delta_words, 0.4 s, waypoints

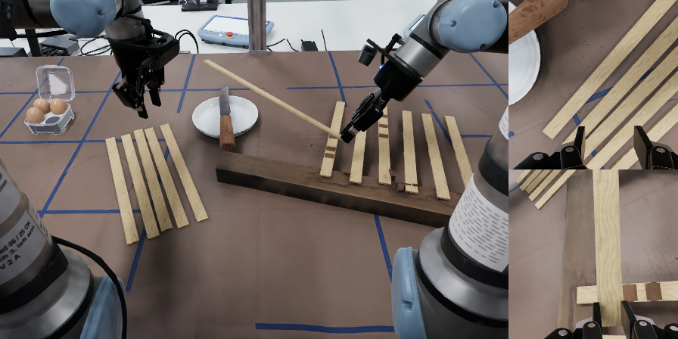R 185 483 572, -57 80 -18, 24 38 89, 23. L -248 451 642, 0 100 1, -43 0 -91, 46. Camera 601, -2 71 70, 100 3 0

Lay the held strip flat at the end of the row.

R left 45 down 4 away 2 tipaway 12 cw 6 tipright 28 close 23 L right 72 away 13 open 1
